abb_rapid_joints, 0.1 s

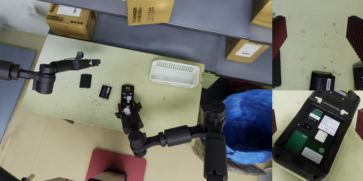R joints -25 73 9 -111 9 85 80, 436 -22 56, 70 35 -63, 57 -80 18, 77. L joints -16 38 13 -112 -66 58 -107, 581 183 182, 51 -18 -84, 8 -96 26, 61. Camera 149 -137 1238, 29 6 -95, 21 -98 0
T_ROB_R: MoveAbsJ [-25.3,73.4,8.5,-111.4,9.3,84.6,79.5], vmax, fine, tool0;
T_ROB_R: g_MoveTo 76.9;
T_ROB_L: MoveAbsJ [-15.8,38.4,13.0,-112.1,-66.3,57.9,-107.2], vmax, fine, tool0;
T_ROB_L: g_MoveTo 61.0;

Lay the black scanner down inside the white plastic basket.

T_ROB_R: MoveAbsJ [-18.6,67.8,8.1,-109.9,21.4,74.9,72.0], vmax, fine, tool0;
T_ROB_R: g_MoveTo 73.5;
T_ROB_L: g_MoveTo 62.4;
